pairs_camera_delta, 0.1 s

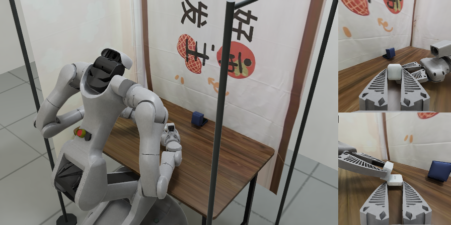R -6 101 2024, -10 -27 96, 99 -6 8, 53. L -47 48 2007, 92 27 29, 9 57 -82, 50. Camera 1244, 0 -83 -56

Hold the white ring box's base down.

R: position x=+0 y=+0 z=+0 grip=-6 | L: position x=-6 y=+4 z=+2 rotation rx=+0.1 ry=+0.8 rz=-1.1 grip=-3
